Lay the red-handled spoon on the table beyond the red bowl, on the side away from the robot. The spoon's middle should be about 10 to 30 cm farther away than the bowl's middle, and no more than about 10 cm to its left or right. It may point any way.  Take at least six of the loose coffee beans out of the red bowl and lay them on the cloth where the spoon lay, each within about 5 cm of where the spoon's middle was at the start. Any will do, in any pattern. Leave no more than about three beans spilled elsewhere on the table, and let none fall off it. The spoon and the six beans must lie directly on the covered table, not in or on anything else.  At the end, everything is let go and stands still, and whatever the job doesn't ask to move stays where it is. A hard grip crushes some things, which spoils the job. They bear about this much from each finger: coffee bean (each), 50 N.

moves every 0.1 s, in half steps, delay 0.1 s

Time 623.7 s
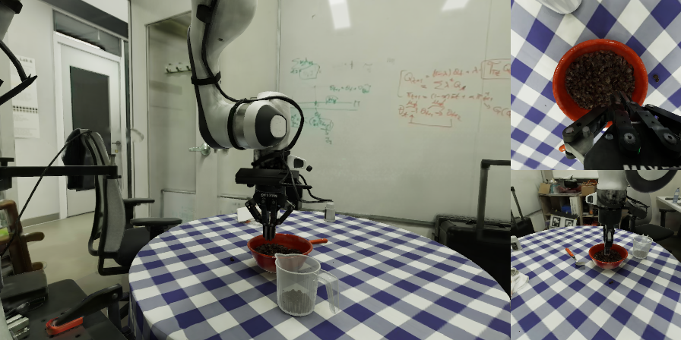C506 R508559417499600503405499530006e463416342

R406482531493506498494
R407488528493506498494
R411488524493506498494
R421508520493506498494
R433526515494506497494
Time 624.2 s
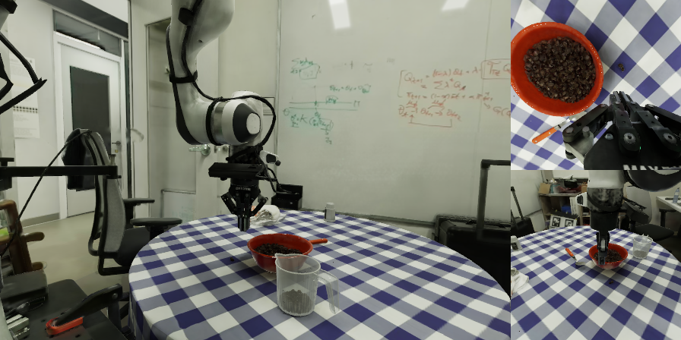C506 R493559426499600502405498530006e458415346

R453530505494506497494
R478546496494506497494
R499554490496504496494
R512556489497504494494
R516552491497504494494
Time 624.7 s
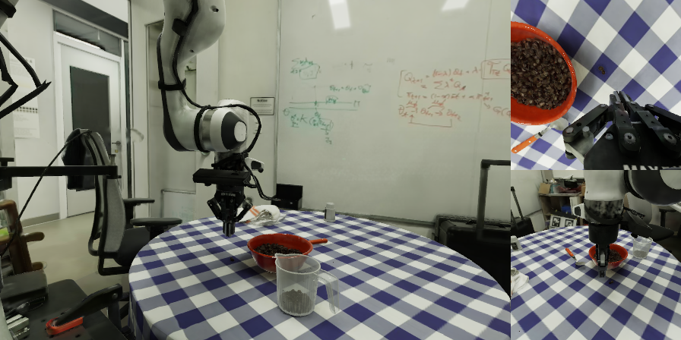C506 R484564427498600501405497531006e457417350

R512540495497504494494
R511532498497504494494
R513524502497502494494
R513522502497502494494
R513518502500502494494
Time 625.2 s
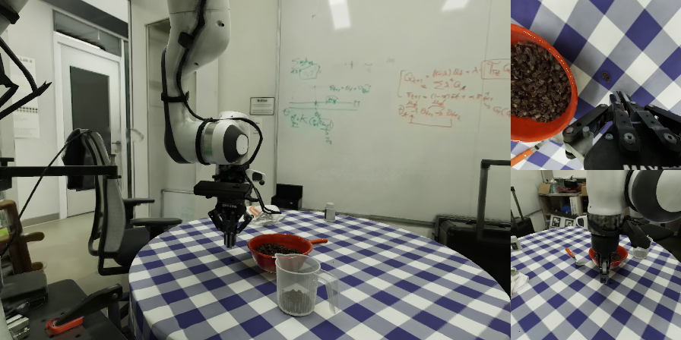C506 R485571426497600500405497532006e460421353

R511520503500502494494
R510520502497502494494
R508520500497502494494
R508516500497502494494
R510512502497502494514
